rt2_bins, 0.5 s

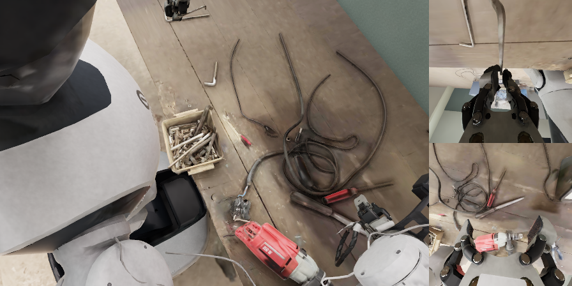R 460 -348 220, 55 14 -82, 26 -97 1, 120. L 311 391 115, -24 8 -97, -5 -100 -7, 5. Camera 145 -233 775, 14 30 -94, 91 -42 0

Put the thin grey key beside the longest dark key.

0 128 128 128 128 128 128 0 148 173 128 127 124 111 255
